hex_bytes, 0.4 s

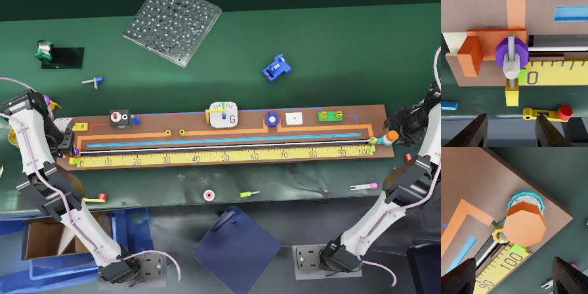R 551 971 315, -9 100 -1, 62 5 -78, 56. L -496 982 252, 2 96 -28, 100 -1 3, 33. Camera 1084, 0 96 27, 100 0 0

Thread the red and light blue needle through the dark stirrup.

8027FB80081180B7FF5D7800800800800800800A18
